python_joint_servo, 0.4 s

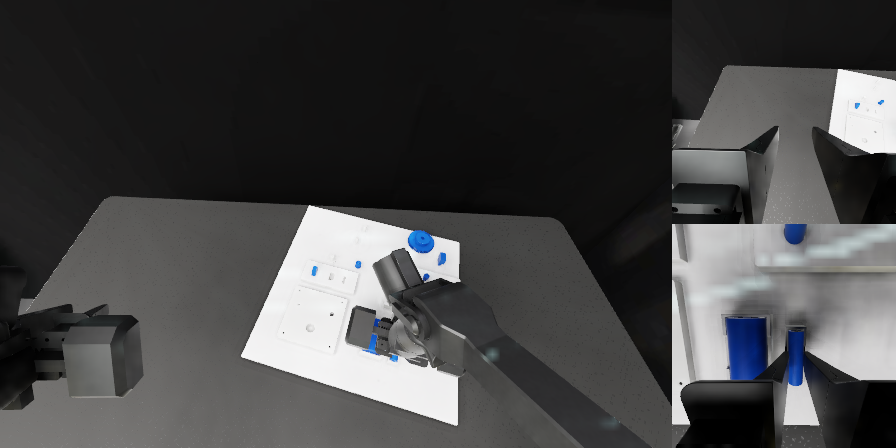R joints 20 117 86 -51 5 35, 395 -129 31, 16 -4 -99, -27 -96 0, 11. L joints 1 71 73 -44 0 1, 356 257 270, 76 2 -66, 1 -100 -1, 32. Camera 234 16 581, 62 -6 -78, -2 -100 6
right.servo_j([0.341, 2.043, 1.504, -0.896, 0.092, 0.608])
right.gripper.move(0.011)
left.servo_j([0.022, 1.237, 1.280, -0.760, -0.005, 0.013])
left.gripper.move(0.032)

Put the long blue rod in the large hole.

right.servo_j([0.340, 2.043, 1.497, -0.885, 0.093, 0.608])
right.gripper.move(0.000)
